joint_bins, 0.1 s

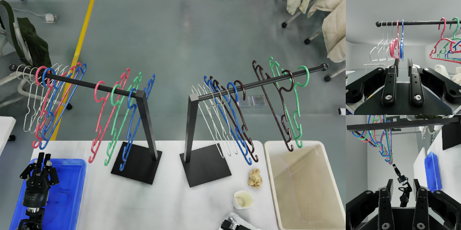R joints -29 -55 72 107 121 -33 -40, 233 -183 344, 50 87 -5, -9 0 -100, 39. L joints -1 30 -83 -66 -67 -41 34, 435 433 407, 90 -17 41, -18 -98 0, 21. Camera 159 -25 1223, 48 2 -88, 2 -100 -1

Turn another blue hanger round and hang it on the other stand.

128 128 128 128 128 128 128 116 124 129 129 129 129 131 126 63
